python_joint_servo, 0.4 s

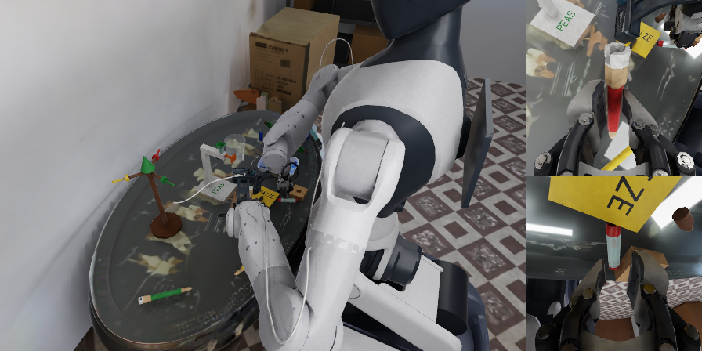R joints -30 -65 -15 -93 -17 54 78, 276 -99 42, -10 -20 -98, 42 -90 14, 23. L joints 94 -37 -51 -118 57 -15 -21, 319 98 172, 41 -70 -58, -87 -50 0, 15. Camera -47 700 958, 34 -64 -69, -89 -47 0
right.servo_j([-0.525, -1.137, -0.257, -1.622, -0.292, 0.944, 1.360])
right.gripper.move(0.023)
left.servo_j([1.647, -0.644, -0.889, -2.061, 0.989, -0.260, -0.375])
left.gripper.move(0.015)

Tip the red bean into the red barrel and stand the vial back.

right.servo_j([-0.501, -1.160, -0.322, -1.589, -0.188, 0.940, 1.262])
right.gripper.move(0.024)
left.gripper.move(0.000)
